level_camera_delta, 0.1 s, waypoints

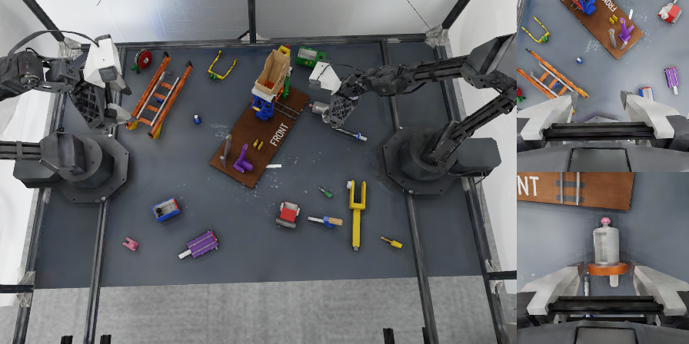R 203 934 487, -26 96 13, 42 0 91, 62. L -293 670 363, 48 87 13, 27 0 -96, 62. Camera 968, -1 95 30, 100 1 0

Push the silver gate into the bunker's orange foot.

R500500501501500500460 L500500501500499499501
